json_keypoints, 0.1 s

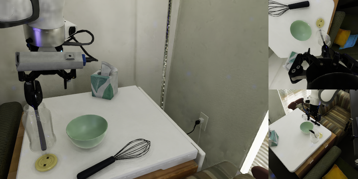R 597 130 237, 9 30 -95, -85 52 8, 84. Camera 328 -347 492, 75 48 -45, 55 -83 4
{"arm": {"points": [586.2, 93.9, 350.3, 641.3, 103.0, 232.1, 553.5, 157.4, 240.9]}}

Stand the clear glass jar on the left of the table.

{"arm": {"points": [524.1, 118.9, 366.9, 589.1, 120.8, 252.5, 498.8, 180.0, 253.2]}}
